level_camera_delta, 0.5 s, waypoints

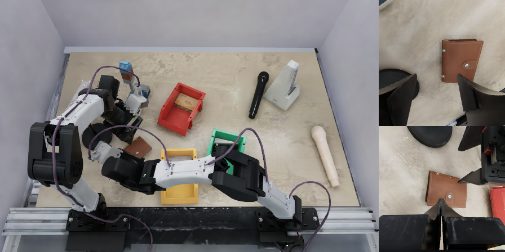R -208 893 361, -47 56 69, 55 -43 72, 0. L -233 898 455, 29 95 13, 71 -12 -70, 69. Camera 958, 0 88 48, 100 0 0

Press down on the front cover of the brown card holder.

R498545497500501499500 L499538498498501500501
